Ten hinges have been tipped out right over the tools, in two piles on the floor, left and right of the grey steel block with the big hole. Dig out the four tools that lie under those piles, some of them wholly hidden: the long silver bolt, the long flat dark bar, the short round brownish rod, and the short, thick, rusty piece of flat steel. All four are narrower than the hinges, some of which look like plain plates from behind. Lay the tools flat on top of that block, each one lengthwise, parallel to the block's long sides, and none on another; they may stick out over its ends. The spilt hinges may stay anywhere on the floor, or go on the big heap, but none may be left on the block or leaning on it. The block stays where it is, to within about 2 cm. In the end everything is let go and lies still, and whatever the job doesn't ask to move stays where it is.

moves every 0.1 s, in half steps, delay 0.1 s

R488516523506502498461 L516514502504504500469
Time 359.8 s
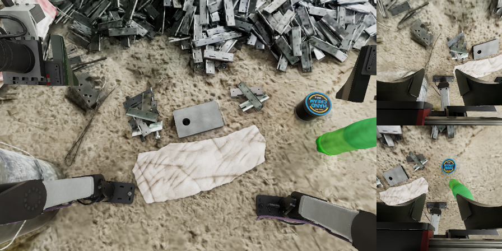C574 R592605296504587549599501489087 L415608313504590544600500493087

R478530544509506496461 L531530506510508502469
R443572570501490497477 L561560495504550500482
R421594589497476497500 L588572486504590498500
R401612595489458496500 L588578486499616498500
R394628598483448496500 L586584487493628499500
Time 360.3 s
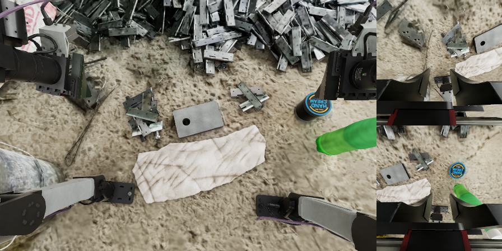C574 R579621306497591542600501505048 L425624310516592535592498462056

R390626600484442494500 L577578482491632499500
R390620600488438492500 L572580475486632502500
R399622594492438491500 L569586479486634504500
R406626591492440492500 L565586483487634506500
R433616572496452495500 L558596497493632509500
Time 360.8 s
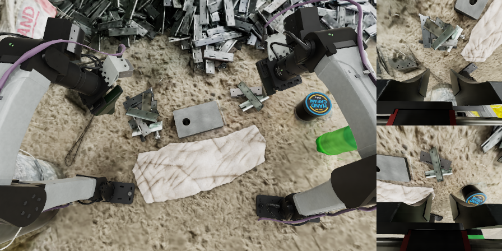C574 R557652323489597523591500542048 L438640307529596506537494407056

R453604557499464498500 L553604512499630513500
R479570533502480499500 L542604517500606511500
R496548515500492500500 L531598521502582510500
R502528504 L513570514500548504500
R500518500 L505546502496522502500
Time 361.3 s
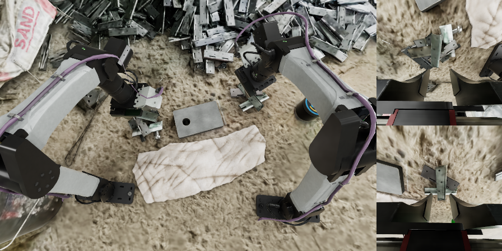C574 R552665330489597521585499553048 L446659310522597489481493402056

R498514496 L500522496496510502500
R499514494496496500500 L498512490494506502500
R499514492494498501500 L496508485493506503500
R501514491493498499500 L495508483491504504500
R499512492493498499500 L494508481491504504500
